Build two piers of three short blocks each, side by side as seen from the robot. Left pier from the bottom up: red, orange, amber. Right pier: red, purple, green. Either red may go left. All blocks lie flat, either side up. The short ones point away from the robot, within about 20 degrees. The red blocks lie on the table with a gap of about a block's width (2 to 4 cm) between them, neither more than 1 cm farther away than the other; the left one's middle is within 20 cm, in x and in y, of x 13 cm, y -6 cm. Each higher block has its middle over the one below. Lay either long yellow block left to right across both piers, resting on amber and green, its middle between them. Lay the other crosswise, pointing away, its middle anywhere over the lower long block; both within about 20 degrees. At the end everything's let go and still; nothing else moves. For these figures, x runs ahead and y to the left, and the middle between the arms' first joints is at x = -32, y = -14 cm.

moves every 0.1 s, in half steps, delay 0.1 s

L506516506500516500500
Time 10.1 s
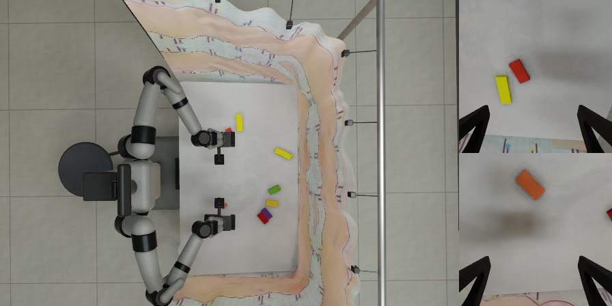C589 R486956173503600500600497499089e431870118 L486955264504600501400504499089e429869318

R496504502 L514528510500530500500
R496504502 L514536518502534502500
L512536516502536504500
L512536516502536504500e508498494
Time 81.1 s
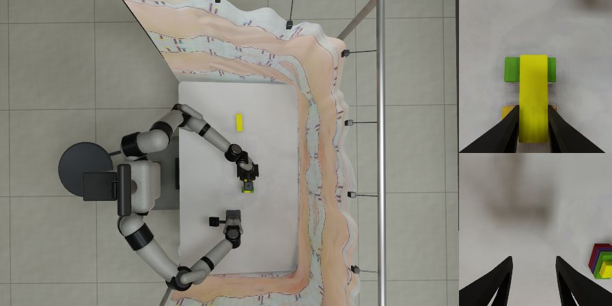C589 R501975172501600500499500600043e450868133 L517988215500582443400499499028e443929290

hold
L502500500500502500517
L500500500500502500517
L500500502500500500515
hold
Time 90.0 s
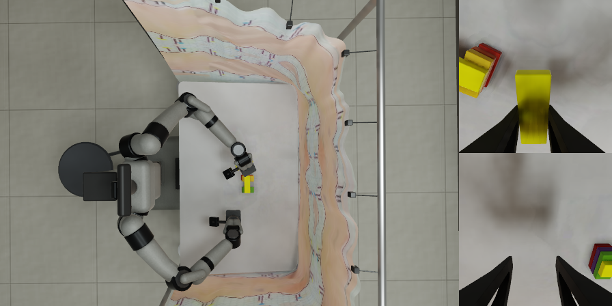C589 R501975172501600500499500600043e450868133 L515981233499600500457499590028e454905296

L508498428500538500490
L510498428500536498490e538490440
L508498432500534498490e536486440
L510494452498524498490
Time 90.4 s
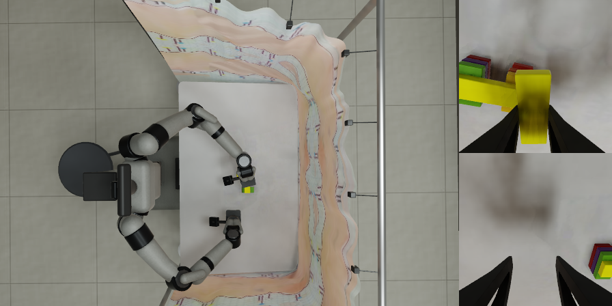C589 R501975172501600500499500600043e450868133 L515982220498600502482498598028e461905286

L510498462498518498490
L508504466498518498490
L506504466498518500490
L506500468496514500490
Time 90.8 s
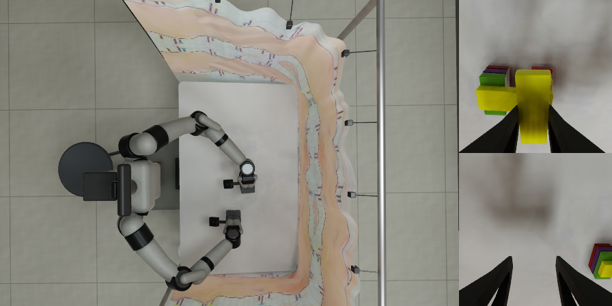C589 R501975172501600500499500600043e450868133 L516984215499600502495498600028e464905279

L506498478498510498490
L504502488
L504506492
L502510496
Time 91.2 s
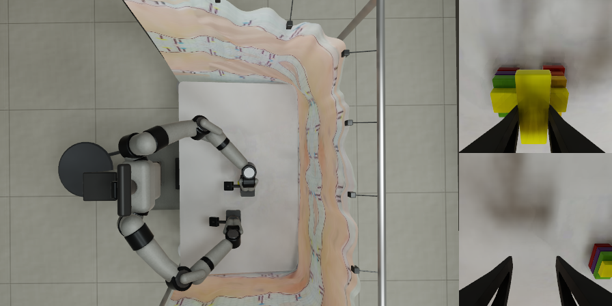C589 R501975172501600500499500600043e450868133 L517984212500600502499498600028e465906275

L500510494
L500510494
L500510496
L500506496
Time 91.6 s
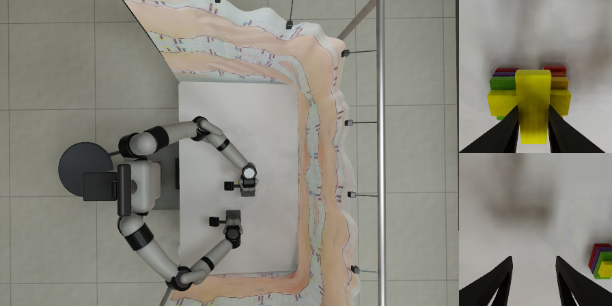C589 R501975172501600500499500600043e450868133 L517986212500600502499498600028e465906274

L500502496
L500500494
L500500496
L500500496
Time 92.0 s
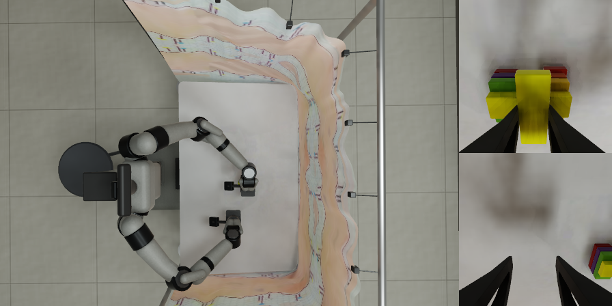C589 R501975172501600500499500600043e450868133 L517987212500600502499498600028e465906274

hold
hold
L500500498498502500518
L500500498498502500518
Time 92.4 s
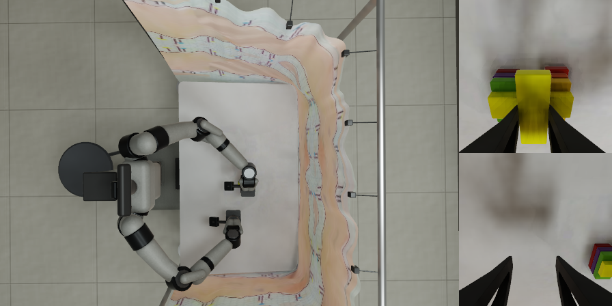C589 R501975172501600500499500600043e450868133 L517987212500600501500499600028e465907274

L500500500500500500516
hold
hold
hold
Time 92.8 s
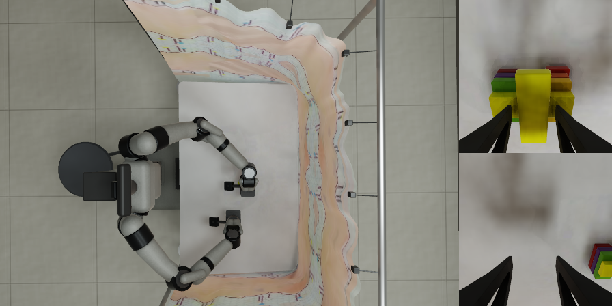C589 R501975172501600500499500600043e450868133 L517987212500600500500500600044e465906275

hold
L500478500
L500458502
L492436522
L486426546
L476430568
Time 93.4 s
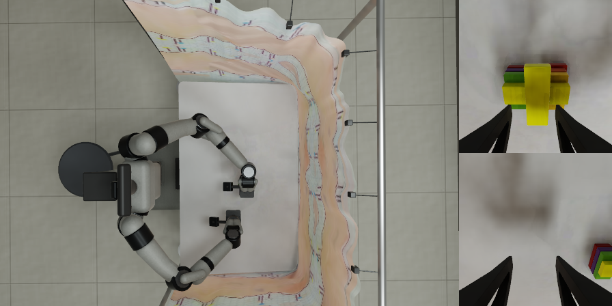C589 R501975172501600500499500600043e450868133 L514975212499600498501502600044e464901281

L473434578
L476448572e478432564
L480458562e480436550
L492474534
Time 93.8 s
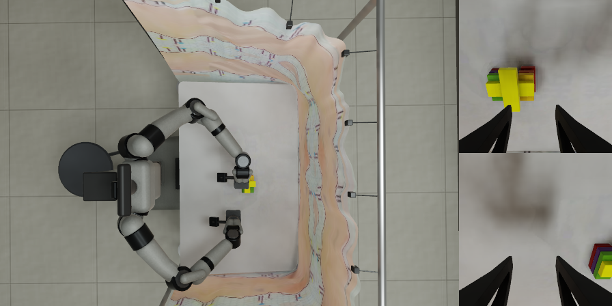C589 R501975172501600500499500600043e450868133 L508965225499600501501499600044e460892292

L500490514
hold
hold
hold
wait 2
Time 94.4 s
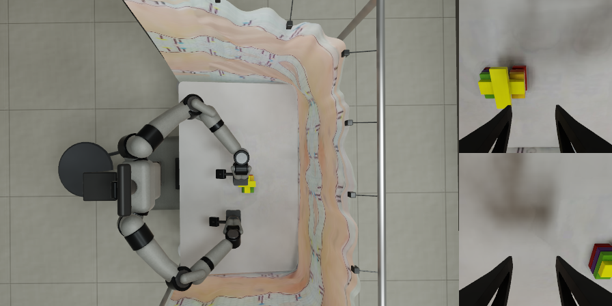C589 R501975172501600500499500600043e450868133 L508963226500600501500499600044e459889295

hold
hold
hold
hold
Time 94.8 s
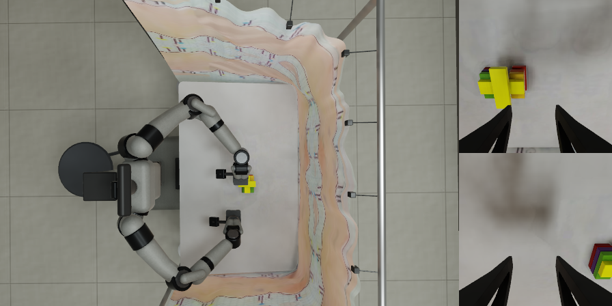C589 R501975172501600500499500600043e450868133 L508963227500600501500499600044e459889295

hold
hold
hold
hold
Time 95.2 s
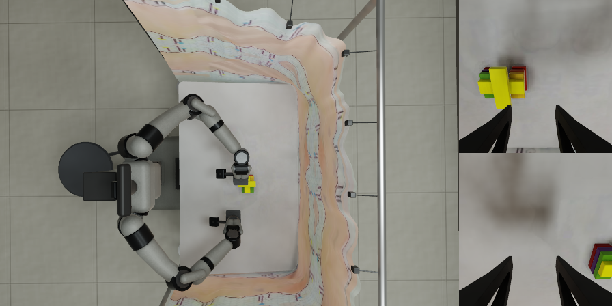C589 R501975172501600500499500600043e450868133 L508963227500600500500500600044e459889295

done
